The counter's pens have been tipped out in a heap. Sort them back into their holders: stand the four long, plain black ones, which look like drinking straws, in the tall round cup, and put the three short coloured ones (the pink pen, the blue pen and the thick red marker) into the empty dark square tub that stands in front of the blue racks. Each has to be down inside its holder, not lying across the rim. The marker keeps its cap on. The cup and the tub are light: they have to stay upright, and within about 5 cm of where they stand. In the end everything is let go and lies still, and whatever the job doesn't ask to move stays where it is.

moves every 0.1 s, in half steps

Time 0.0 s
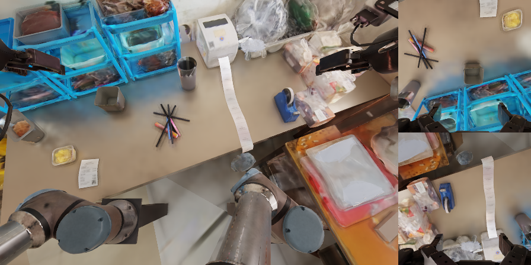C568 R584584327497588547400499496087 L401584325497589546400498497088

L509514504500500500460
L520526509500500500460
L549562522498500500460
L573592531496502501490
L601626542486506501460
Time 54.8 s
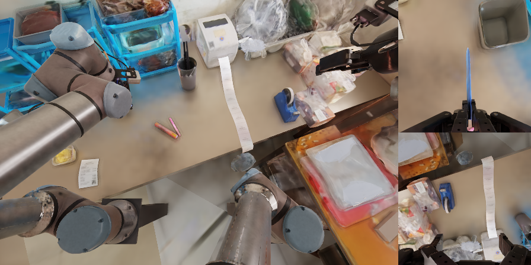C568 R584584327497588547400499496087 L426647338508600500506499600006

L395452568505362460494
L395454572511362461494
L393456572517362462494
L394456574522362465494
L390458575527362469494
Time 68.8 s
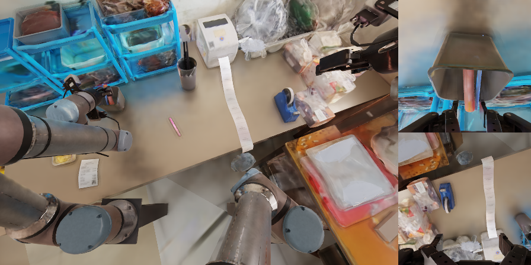C568 R584584327497588547400499496087 L387660369490562578401500487036

L528472440496498501500
L547460414494496499500
L586464395475490496492
L619470385458484493492
L645490394439478489492
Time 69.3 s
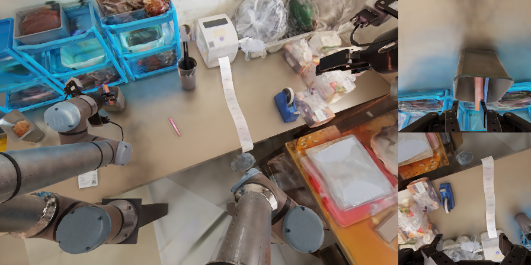C568 R584584327497588547400499496087 L397655358489569572401501484034

L659504404424472485490
L668520418415470481500
L676528431409466478500
L686538440404464473500
L689546445401464471500
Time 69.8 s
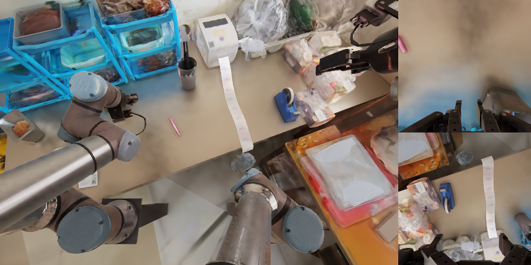C568 R584584327497588547400499496087 L422659347490593536405502470026

L685554454404464467500
L681562465406464464500
L680576475416468464500
L680588483425470467500
L653592490446478473500
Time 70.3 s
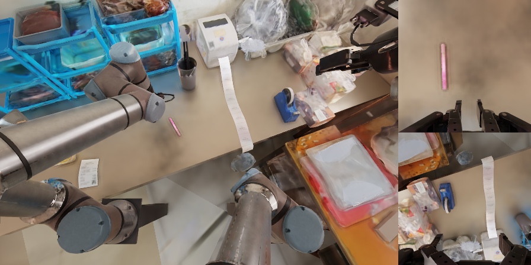C568 R584584327497588547400499496087 L449670342506599490411500454026

L627594495462484483500
L589580498478490490500
L557564500489494494500
L533542500495498497500
L516524501
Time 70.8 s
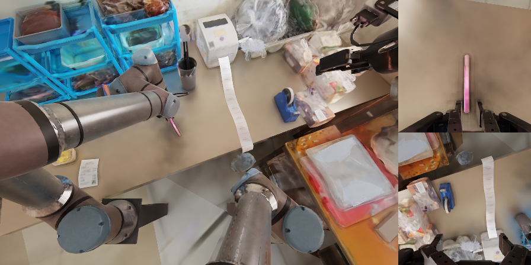C568 R584584327497588547400499496087 L462681342513597478414500449026

L508512501
L504506499
hold
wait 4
L500508500
L500516500
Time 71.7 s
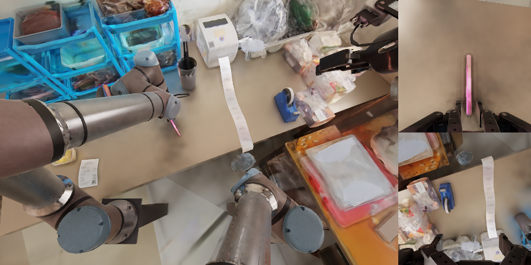C568 R584584327497588547400499496087 L463683342513597478414500449026

L500520500
L500524500
L500520500
L500514500
L500510500
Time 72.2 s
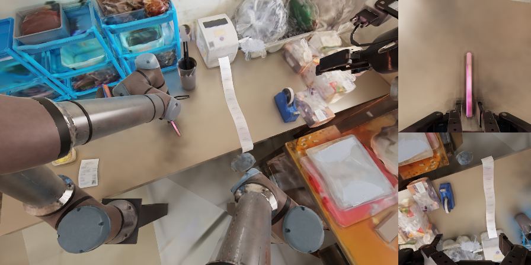C568 R584584327497588547400499496087 L463686342513597478414500449026

L500504500
hold
hold
hold
hold
L498500502498500500475
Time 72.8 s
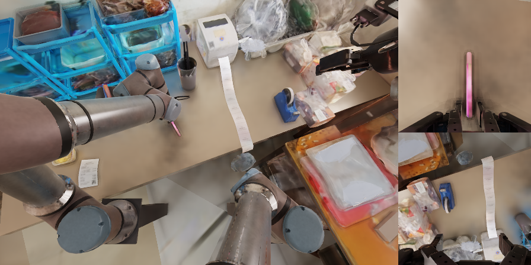C568 R584584327497588547400499496087 L463686341513597478414500449026

L498500502498500500475
L498500502498500500475
hold
L500500502500500500482
L500500500500500500493
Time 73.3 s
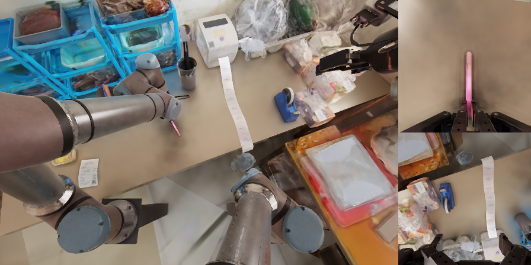C568 R584584327497588547400499496087 L463686342513596477414499449008

L498486500500500500493
L498472500500500500493
L481436506
L465404508502500500493
L430378519513506506493
L399360527525512512493
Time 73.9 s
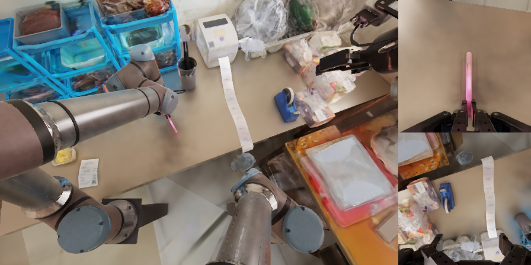C568 R584584327497588547400499496087 L459676343512597478414499450008

L374360533542522521493
L357366538556528528493
L345378543569532530493
L338388546575534533493
L334396551581536530493
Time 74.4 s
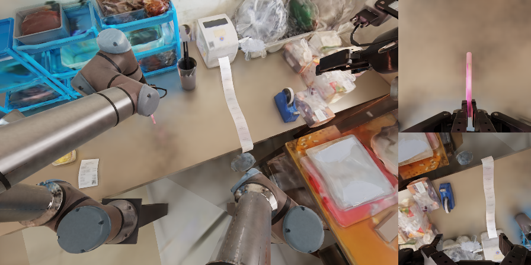C568 R584584327497588547400499496087 L438657349498600506407501463008

L331402553583536530493
L329408556586536525493
L328412558586536523493
L328418562581532520493
L327420566576530517493
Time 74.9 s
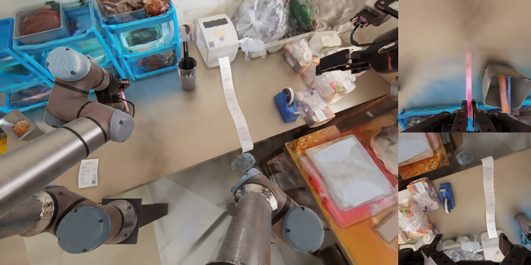C568 R584584327497588547400499496087 L413644359492587549402502482008

L347432565559522512493
L368444565542516509493
L404462552525510506493
L435476544515506503493
L463486531509502502493
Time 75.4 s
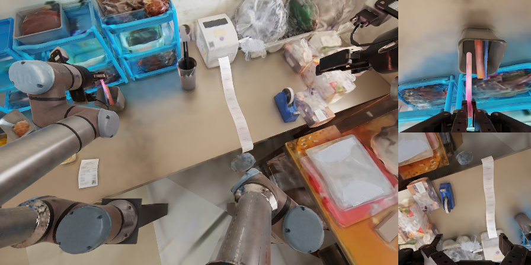C568 R584584327497588547400499496087 L395636368494574567401500490008

L479492520
L490496510
L495498505
hold
hold
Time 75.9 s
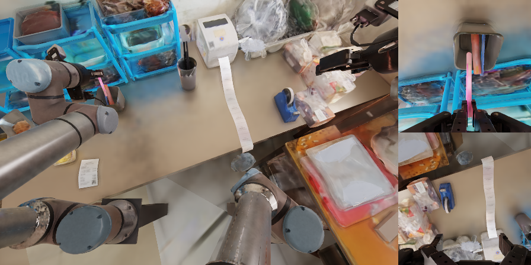C568 R584584327497588547400499496087 L393636370493573568401500490008

hold
hold
L499502508
L499506518502500500493
L499534516513502502493
L500560512523502502493
